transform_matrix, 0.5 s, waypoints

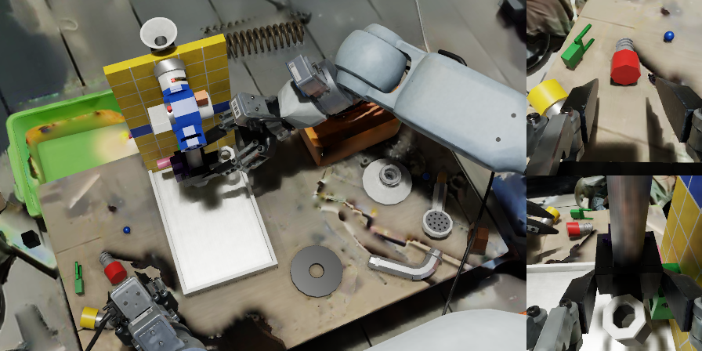R 489 -34 114, 6 86 -50, 100 -7 -1, 50. L 371 147 45, 73 23 -64, 30 -96 0, 48. Camera 100 30 984, 35 -15 -92, -39 -92 0
right matrix: 0.043 0.997 0.059 0.489 0.501 -0.073 0.862 -0.034 0.864 -0.008 -0.503 0.114; gripper: 0.050
left matrix: 0.614 0.295 0.732 0.371 0.186 -0.955 0.229 0.147 0.767 -0.005 -0.642 0.045; gripper: 0.048

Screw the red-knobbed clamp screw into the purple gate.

right matrix: 0.043 0.997 0.060 0.489 0.501 -0.073 0.862 -0.034 0.864 -0.007 -0.503 0.114; gripper: 0.008
left matrix: 0.621 0.286 0.730 0.400 0.179 -0.958 0.223 0.155 0.763 -0.008 -0.646 0.021; gripper: 0.047
